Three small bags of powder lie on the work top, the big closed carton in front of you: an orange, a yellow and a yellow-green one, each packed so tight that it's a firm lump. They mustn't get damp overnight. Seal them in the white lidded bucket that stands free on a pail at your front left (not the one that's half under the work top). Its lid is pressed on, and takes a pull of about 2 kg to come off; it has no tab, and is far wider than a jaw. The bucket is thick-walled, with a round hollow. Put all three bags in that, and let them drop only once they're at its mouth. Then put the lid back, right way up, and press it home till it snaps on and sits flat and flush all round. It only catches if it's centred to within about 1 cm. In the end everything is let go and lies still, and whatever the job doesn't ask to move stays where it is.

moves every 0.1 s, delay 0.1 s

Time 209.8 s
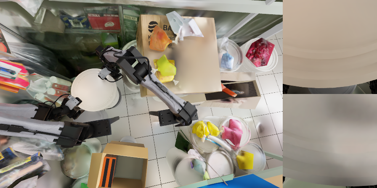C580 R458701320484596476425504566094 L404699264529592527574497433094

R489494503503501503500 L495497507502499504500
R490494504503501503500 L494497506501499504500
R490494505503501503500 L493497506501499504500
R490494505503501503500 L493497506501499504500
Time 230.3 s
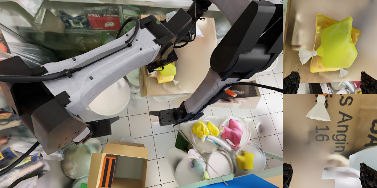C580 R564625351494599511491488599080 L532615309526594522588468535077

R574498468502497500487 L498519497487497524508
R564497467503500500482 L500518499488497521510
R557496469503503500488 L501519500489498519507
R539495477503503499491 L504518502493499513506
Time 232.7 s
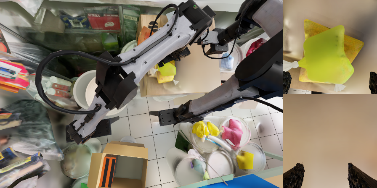C580 R595627334493599511498488599053 L540626315504599511592492539093

L498535510496500502500
L499526509497500500500
L502520508
L503513506499501498500
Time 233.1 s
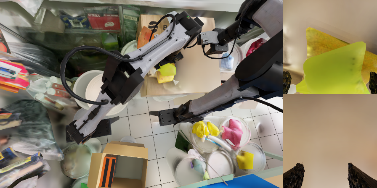C580 R595627334493599511498488599053 L539634317500600508591497541093

L501512503
L500511502
L500508502
L500506502498501499460
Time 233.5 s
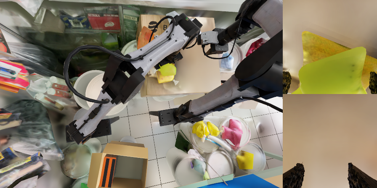C580 R595627334493599511498488599053 L539636317500600508591497541093

L500506501498501499460
L498506500498501499460
L498506500498501499460
L498506499498501499460
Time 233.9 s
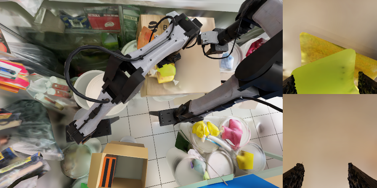C580 R595627334493599511498488599053 L539636318501600508591496541067

L499504499498501499460
L498504499
L499502499
L499501499
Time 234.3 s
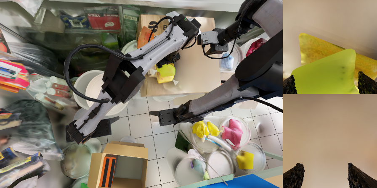C580 R595627334493599511498488599053 L539637318501600507591496540067

hold
L499497499
L500494500501500499490
L501485500503500498490
L501476500505500496490
L496466496506500495490
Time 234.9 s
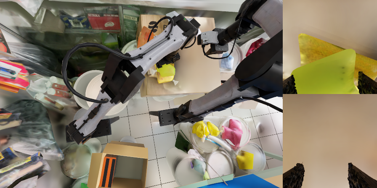C580 R595627334493599511498488599053 L539637318503600507591495540067

L491456492507501494490
L489452490506501495490
L493448494507500494490
L502451503509500492490
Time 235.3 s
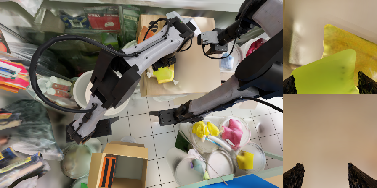C580 R595627334493599511498488599053 L533634312500600505592498540067

L505458505508500493490
L507464507508500493490
L508467507507500493490
L508467506507500493490
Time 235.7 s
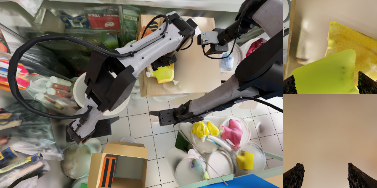C580 R595627334493599511498488599053 L532632312501600506592497540067

L508467506507500493490
L508469506507500494490
L507475505506500495490
L506484505504500497490
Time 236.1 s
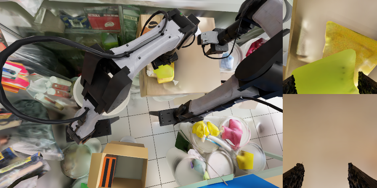C580 R595627334493599511498488599053 L533626313505599510591491539067

L504494503
L502500502
L500503500
L499503500
